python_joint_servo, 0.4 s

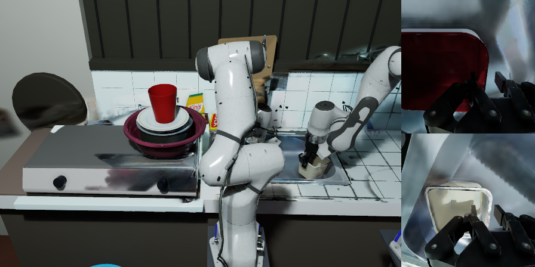R joints 9 30 15 -130 -51 165 34, 486 -49 86, 20 0 -98, -55 82 -11, 40. L joints 16 30 -20 -135 65 160 -124, 485 234 65, 13 14 -98, -86 51 -4, 42. Camera -837 401 1057, 85 3 -53, 3 -100 0
right.servo_j([0.158, 0.524, 0.254, -2.275, -0.882, 2.886, 0.594])
right.gripper.move(0.040)
left.servo_j([0.284, 0.516, -0.357, -2.361, 1.140, 2.787, -2.170])
left.gripper.move(0.042)

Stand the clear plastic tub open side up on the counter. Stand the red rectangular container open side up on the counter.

right.servo_j([0.165, 0.543, 0.242, -2.264, -0.896, 2.904, 0.606])
right.gripper.move(0.000)
left.servo_j([0.284, 0.535, -0.350, -2.351, 1.142, 2.816, -2.169])
left.gripper.move(0.002)
